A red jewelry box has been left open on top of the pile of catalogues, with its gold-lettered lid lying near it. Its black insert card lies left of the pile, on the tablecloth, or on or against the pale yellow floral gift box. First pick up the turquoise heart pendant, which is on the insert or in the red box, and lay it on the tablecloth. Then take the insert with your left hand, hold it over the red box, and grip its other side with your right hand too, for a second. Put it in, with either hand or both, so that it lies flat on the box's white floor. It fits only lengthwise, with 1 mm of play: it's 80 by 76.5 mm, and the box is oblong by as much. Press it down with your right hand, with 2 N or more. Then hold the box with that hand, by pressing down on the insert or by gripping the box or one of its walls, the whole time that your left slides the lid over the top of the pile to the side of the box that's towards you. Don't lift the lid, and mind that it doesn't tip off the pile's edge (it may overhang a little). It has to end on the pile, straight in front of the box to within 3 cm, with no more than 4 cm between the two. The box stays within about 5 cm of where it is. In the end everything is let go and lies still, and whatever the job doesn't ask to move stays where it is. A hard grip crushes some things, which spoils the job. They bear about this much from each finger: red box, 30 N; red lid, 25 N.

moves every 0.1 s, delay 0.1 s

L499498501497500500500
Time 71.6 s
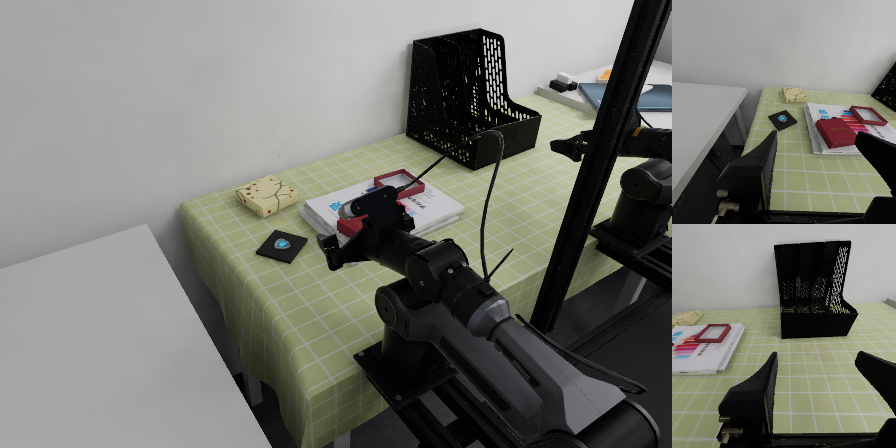C535 R630619496446534577582505557100 L507618418453532583585491552100

L499496501494501500500
L494489507482503501495
L490483513473505500495
L481484524466509500488
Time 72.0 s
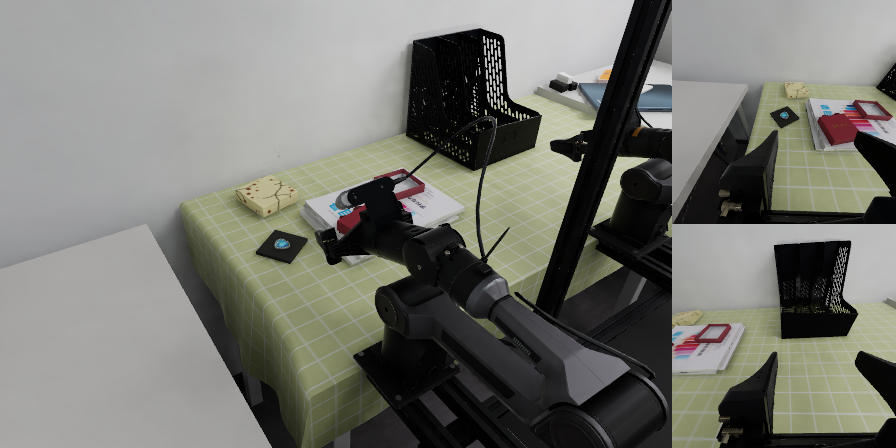C535 R630619496446534577582505557100 L506617419455543578586497551097

L475489532464512499490
L468503540465515496485
L464513544466517492489
L459531546469519489486
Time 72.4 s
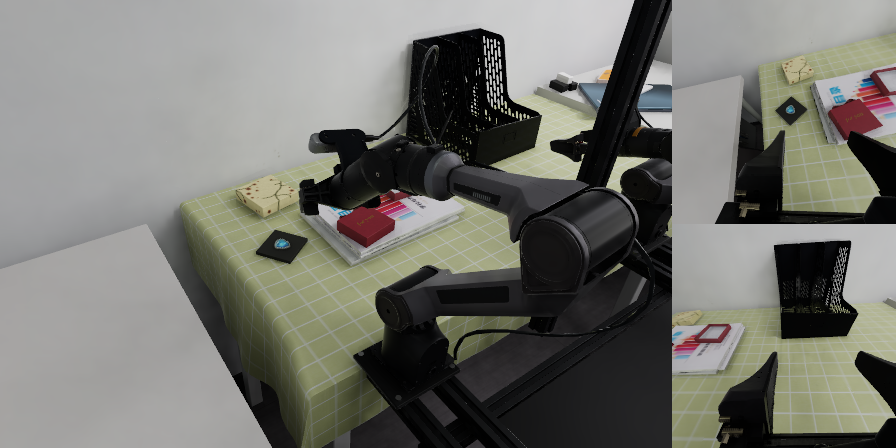C535 R630619496446534577582505557100 L497615430465573559592514536078

L457543547471520487490
L458558542475521485486
L461567537478521484490
L473554525485516487495
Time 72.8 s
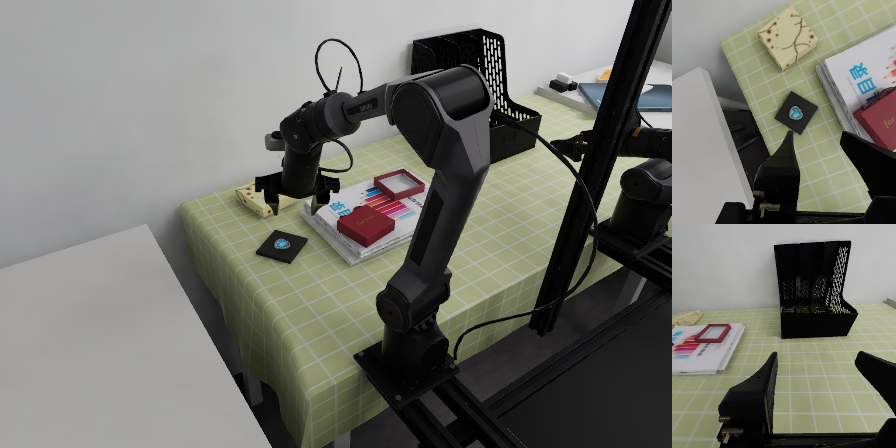C535 R630619496446534577582505557100 L482631445489593535599508511059

L485538515491511491500
L495518507496505495500
L500506503499502497500
L502501501
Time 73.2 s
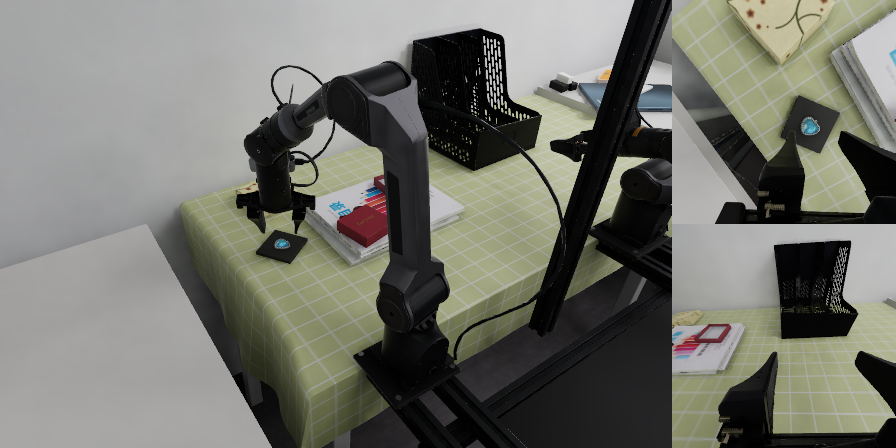C535 R630619496446534577582505557100 L476644450500597525600500498056

L502499501
L502499500
L502500500
hold
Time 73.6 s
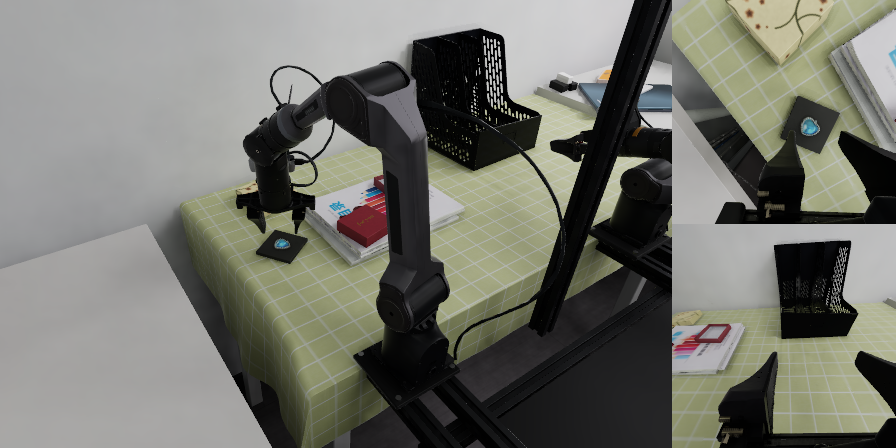C535 R630619496446534577582505557100 L476644450501597525600499498056

hold
hold
hold
L500503501498500500500
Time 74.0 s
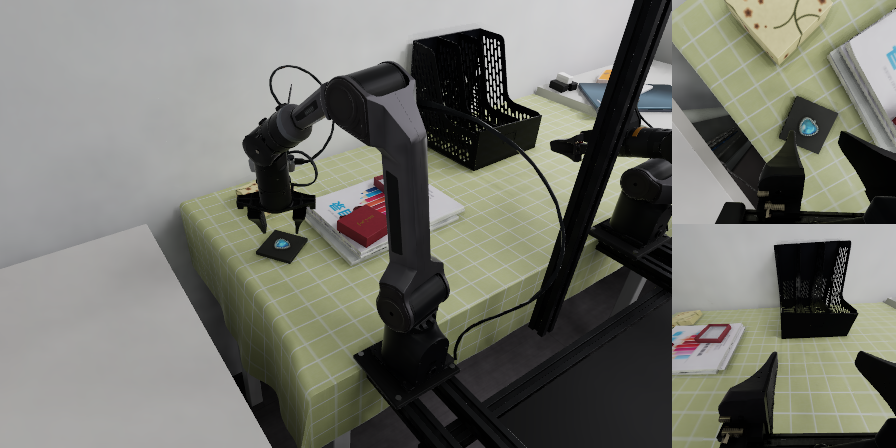C535 R630619496446534577582505557100 L476644450502597525600498498056

L499507503496500500500
L499515503495500500500
L500521502495500501500
L501524500497500501500
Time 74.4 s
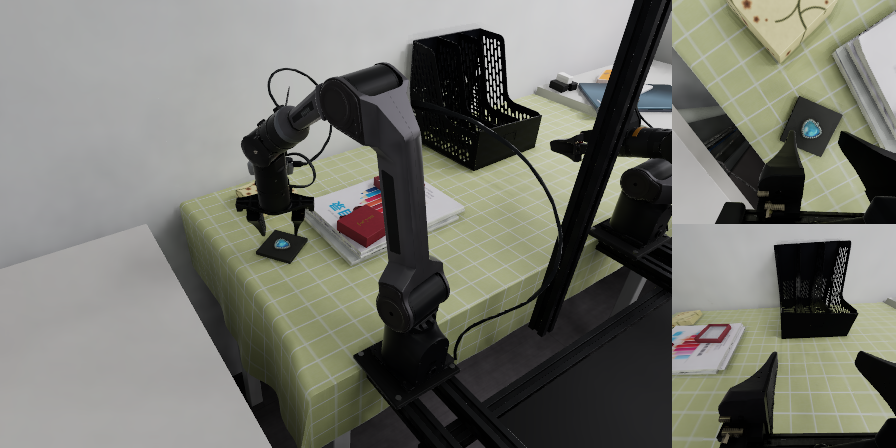C535 R630619496446534577582505557100 L476647451503598522600497498056

L500523501
L499516500
L500509501
L500504501501500502495
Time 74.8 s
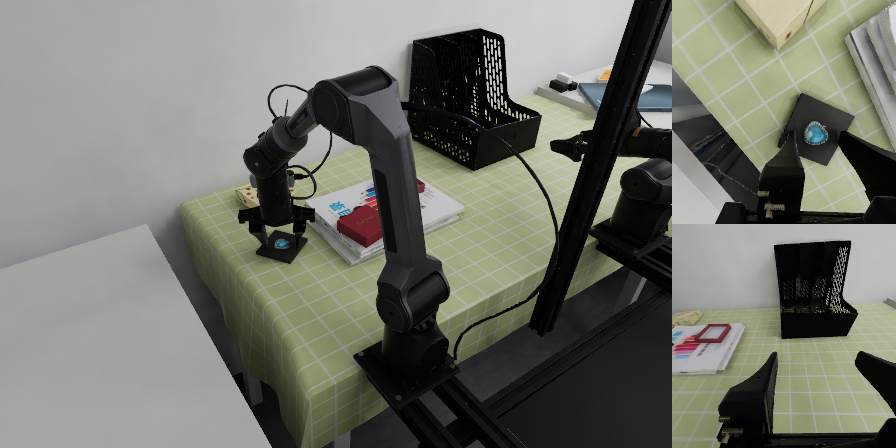C535 R630619496446534577582505557100 L476653450503598519600497499056

L501503502501500501495
L501502501501501501495
L501502501500501501495
L501502501500500501495
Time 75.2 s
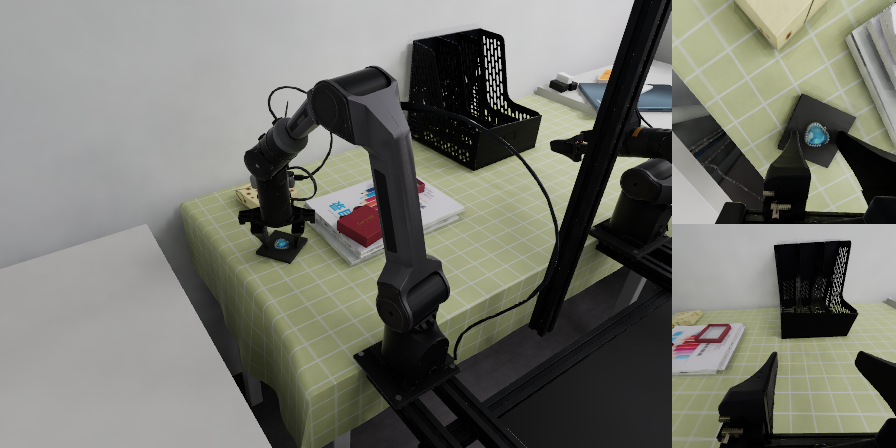C535 R630619496446534577582505557100 L476654451503598520600497499049

L500501501500500501495
L500501500500500501495
L500500499500500500495
L500500499500500500495
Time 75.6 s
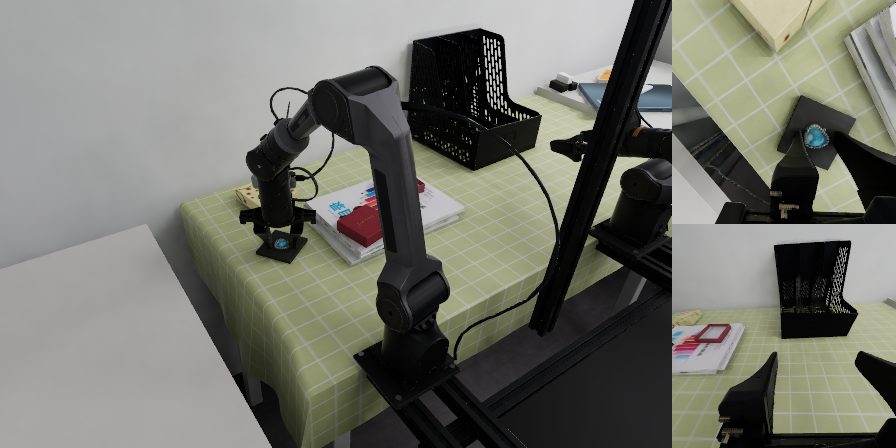C535 R630619496446534577582505557100 L476654451502598520600498498041

L500500499499500500495
L500500499499500500495
L500500499500500500495
L500500499500500500495
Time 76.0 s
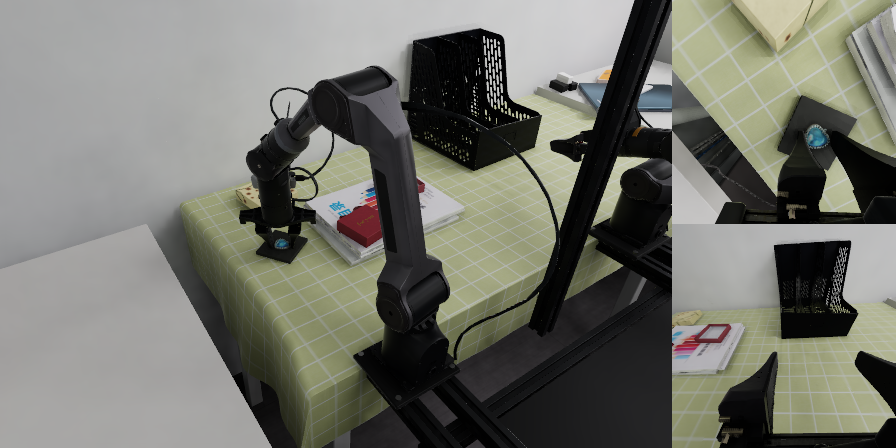C535 R630619496446534577582505557100 L476654451502598520600498499034

L500500499500500500495
L500500499500500500495
L500500499500500500495
L501497499500500500495
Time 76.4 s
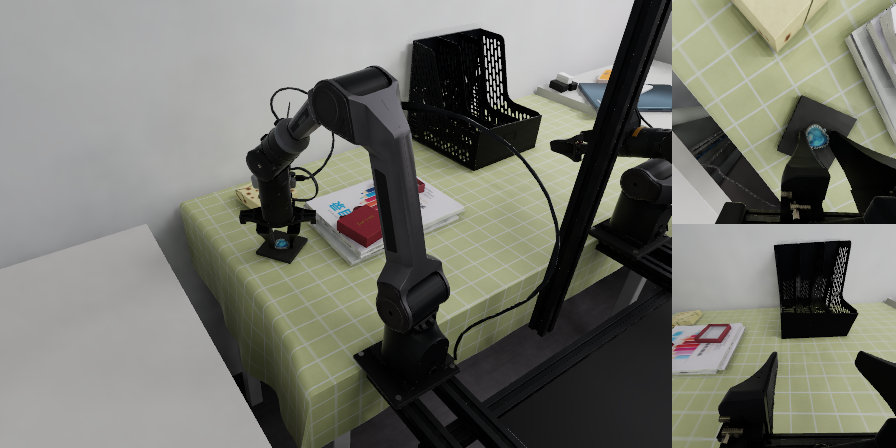C535 R630619496446534577582505557100 L476654451502598520600498499031

L501493500500500500508
L501487499
L500480500
L509479495500503500500
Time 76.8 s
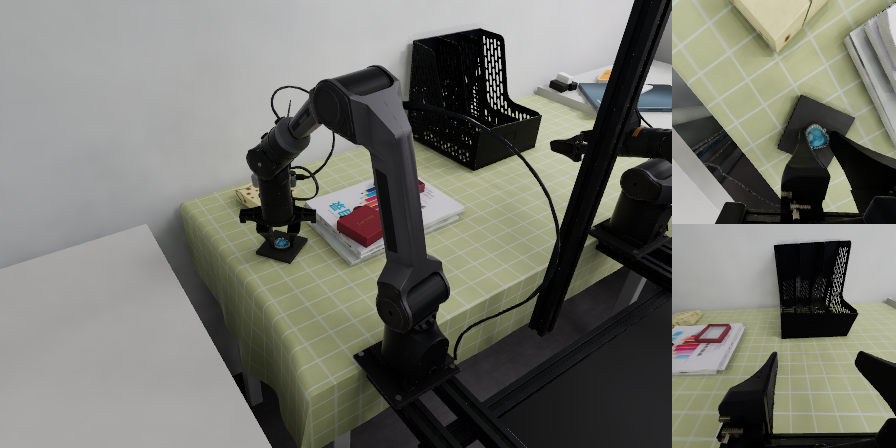C535 R630619496446534577582505557100 L476653451502598520600499498031

L517481490500505500500
L527487483499508500500
L535494478499510499500
L539498476499511499500
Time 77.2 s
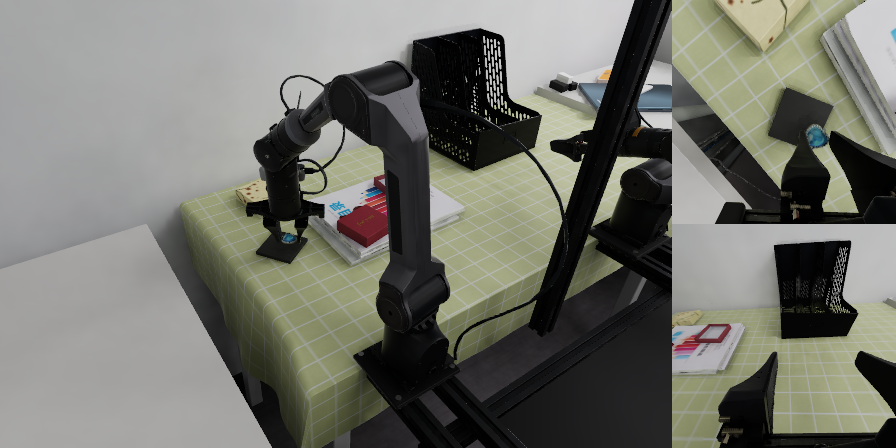C535 R630619496446534577582505557100 L482648446503598520600499494031

L539500476499511500500
L531506484500509500500
L521512490501507501500
L509516498502503501500
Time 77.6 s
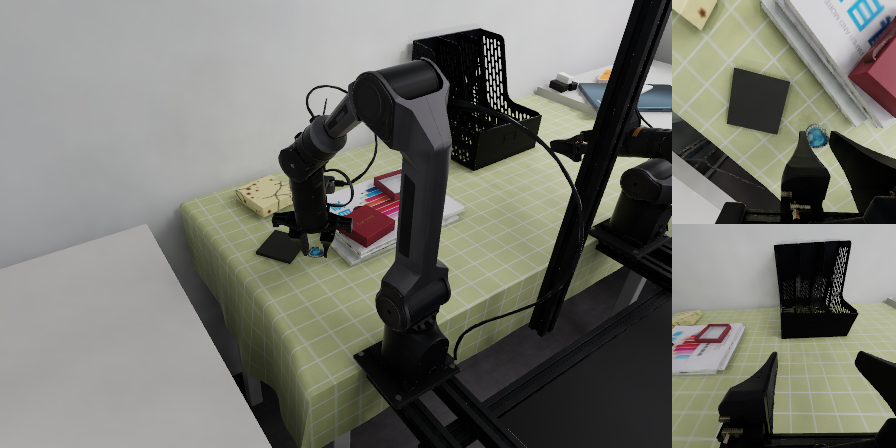C535 R630619496446534577582505557100 L495650437507599515598496481031

L502518503503501502500
L499516505503500501500
L499514505
L499508504
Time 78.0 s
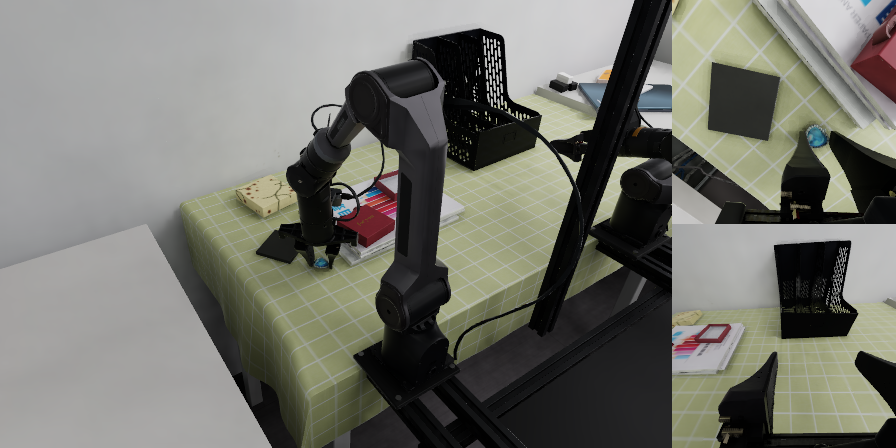C535 R630619496446534577582505557100 L497655437507598517598497479031

L499503503
L499502502
L500502502
L499502502
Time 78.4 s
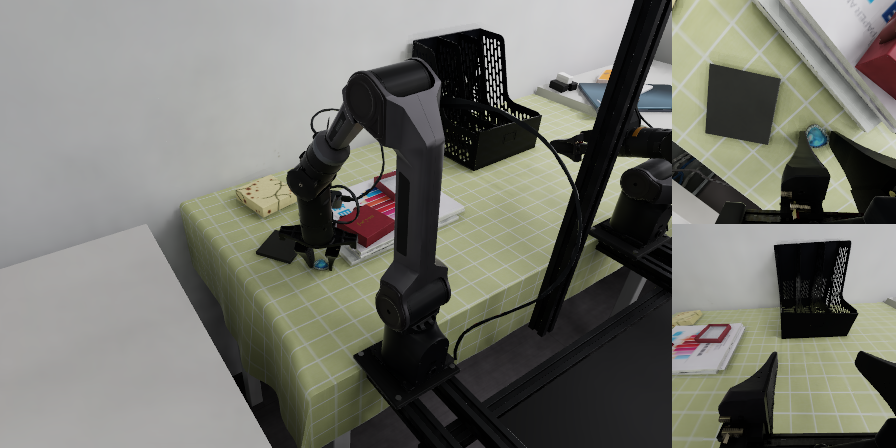C535 R630619496446534577582505557100 L497656437506598517598498479031

L499502502500499500514
L500502502500499500513
L499502501500500500507
L499502501
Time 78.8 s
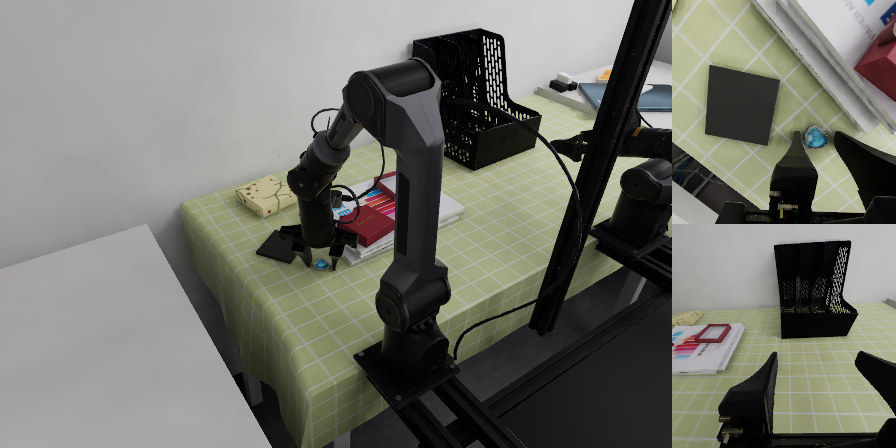C535 R630619496446534577582505557100 L497656437506598518598497479043

L499502501
L499502500
L499502500
L499502500
L499502500
L499502500
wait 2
L499502500
L499502500
hold
L499498500
L499494500
L495483502
L492473504501502500500
L482462509503505499505
L474457512504507498505
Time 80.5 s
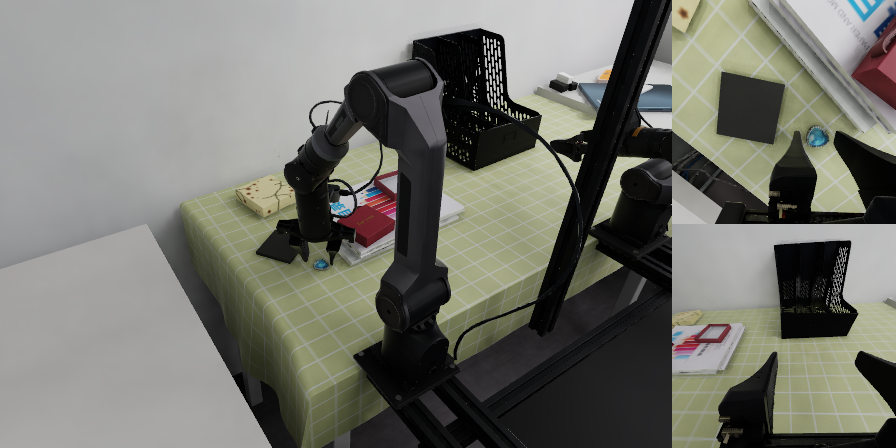C535 R630619496446534577582505557100 L495652439506598519598498478045

L469466512505509498520
L468478512506509497518
L468493510507510497525
L467502509508510497517
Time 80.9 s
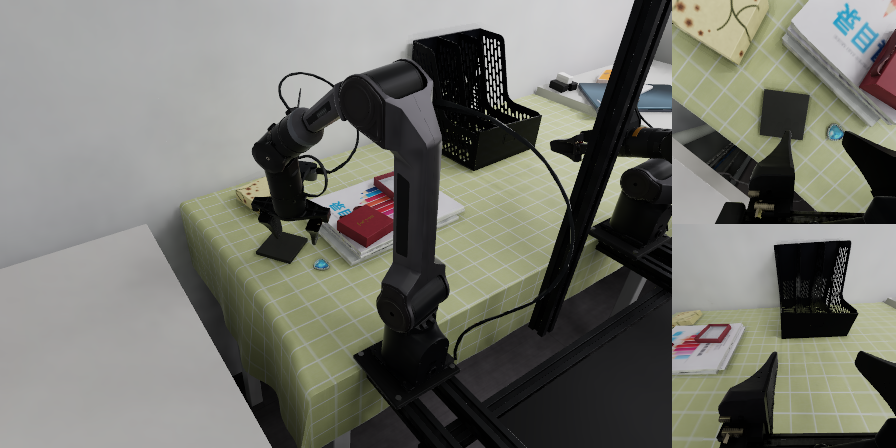C535 R630619496446534577582505557100 L484644444509597524595498470071

L473503507507509498524
L480502505506507499517
L491498503504504499508
L497496501502502499500
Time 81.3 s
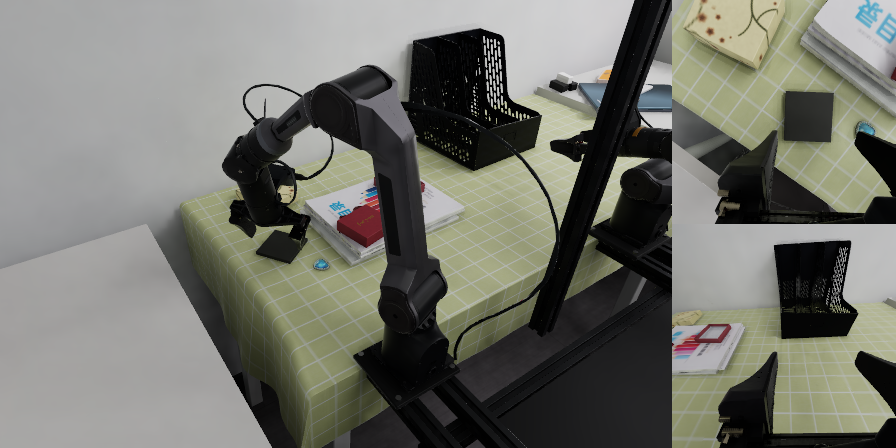C535 R630619496446534577582505557100 L475647446513595530593499462099

L500494501
L501493501
L501493501
L501494501
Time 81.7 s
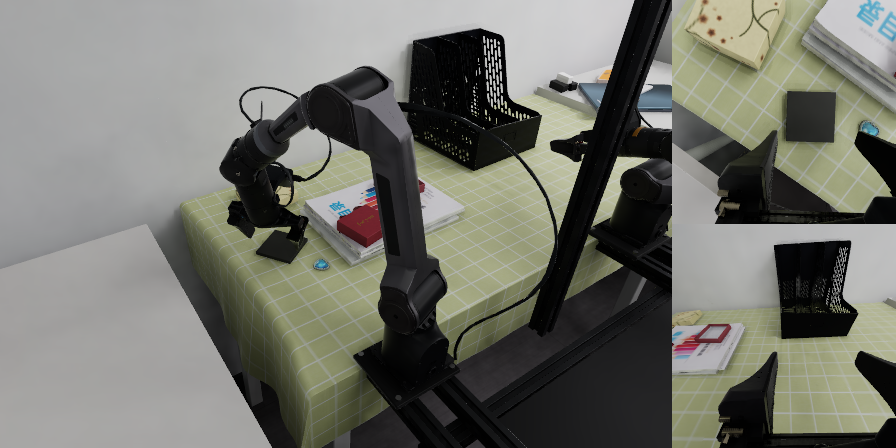C535 R630619496446534577582505557100 L474647446514594530592499462099

L501495500
L500496500
L500496500
L500497500
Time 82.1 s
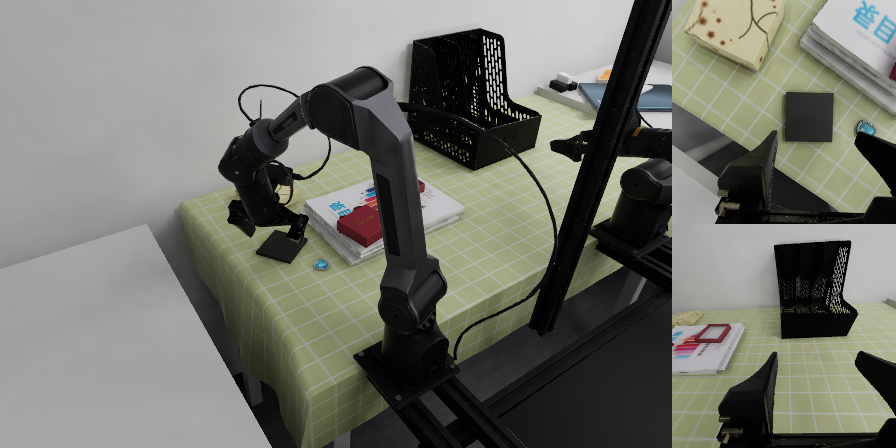C535 R630619496445534577582505557100 L475646446515594530592498461099

L500498500
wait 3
L499503500
L499507500
L498515501
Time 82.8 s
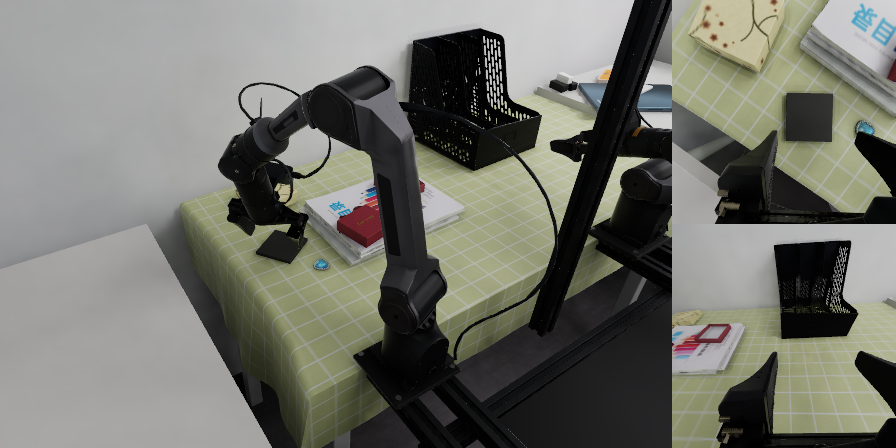C535 R630619496446534577582505557100 L474646446514594531592499461099

L498523501
L499528500
L499528499
L499519499
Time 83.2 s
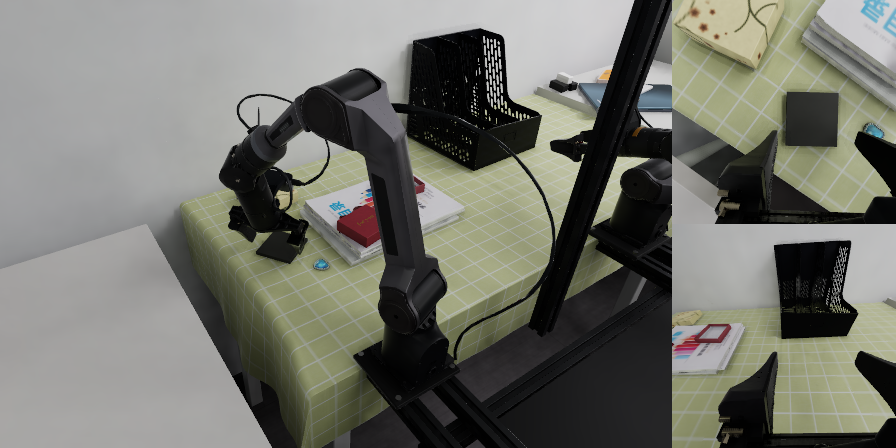C535 R630619496445534577582505557100 L475651446516594531592497461099

L499512499
L499508499500500501494
L500507499500500501494
L500507498500500501488
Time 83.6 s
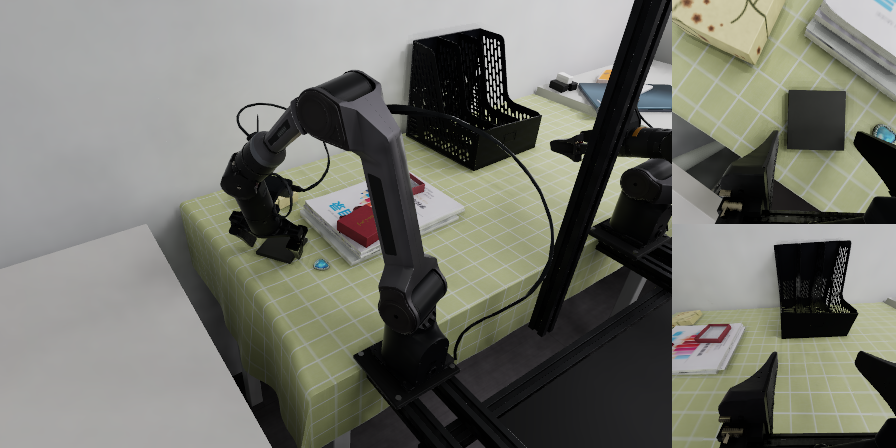C535 R630619496445534577582505557100 L474653446515594532592498461096

L500506498499500501488
L500505499499500501488
L500503499499500500488
L500502499500501500488
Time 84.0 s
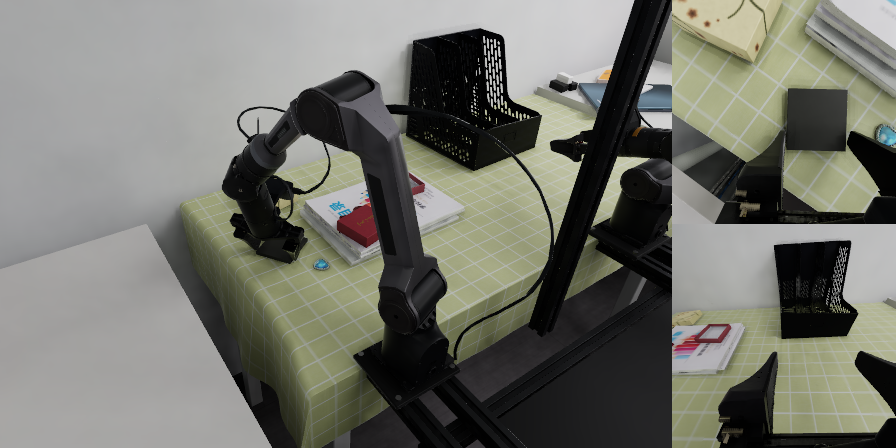C535 R630619496446534577582505557100 L474654446514594532592499462078

L500501499500501500489
L501501500500501500491
L501501500500500500492
L501501499500500500494
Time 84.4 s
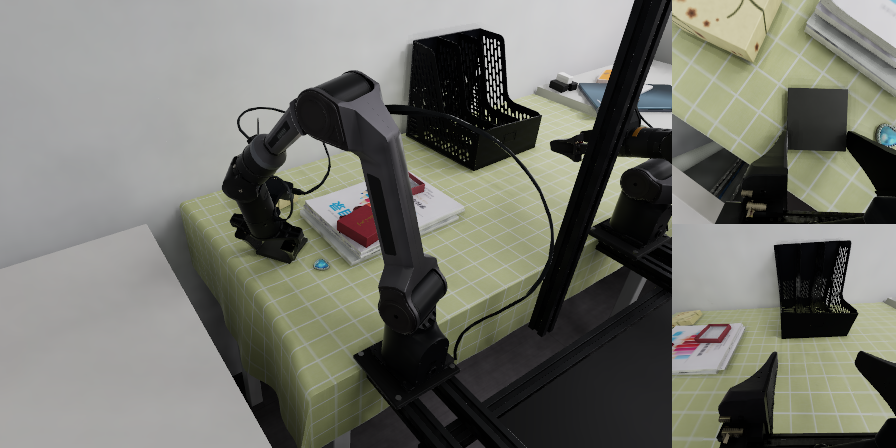C535 R630619496445534577582505557100 L474654446514594532592499461073

R499498500500499499500 L501495499500500500494
R498496499499498497500 L501489499500500500504
R491487498497493491500 L501477500
R485477497495488485500 L500465500
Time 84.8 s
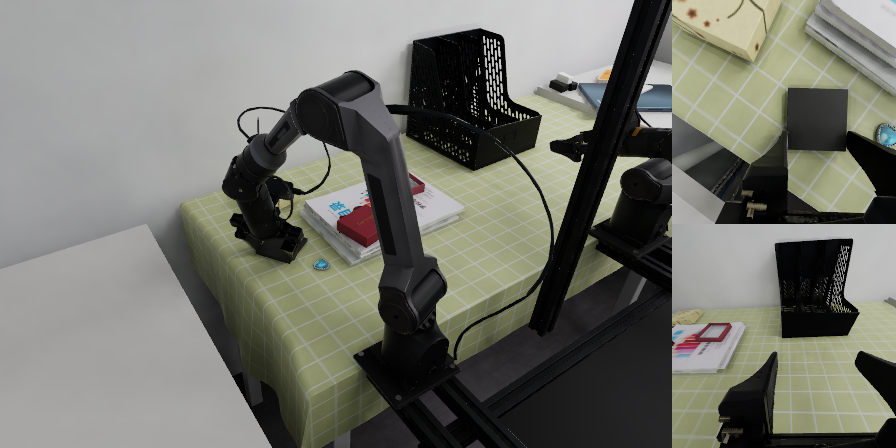C535 R630619496445536575582504558100 L474654446514594531592499461073

R472467499494481480500 L504458508501502499500
R462464501493476477500 L507456515501504499500
R452467505493471476500 L519464530503508498500
R446472508493468477500 L531472543504512498500
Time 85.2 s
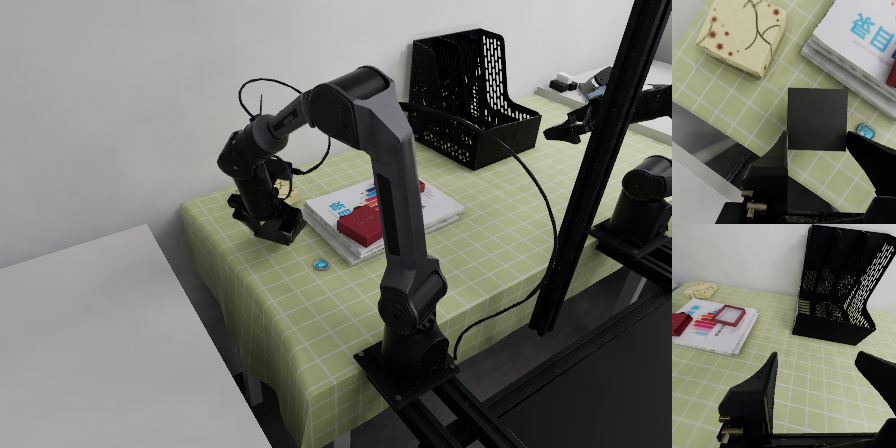C535 R621608496441555559567492574100 L475643449515594532591499459073

R437480510493464479500 L542479551505515497500
R431486511493463481500 L548483554505516495500
R426497511493462484500 L554487553505516494500
R422505509493460487500 L557489551505516494500
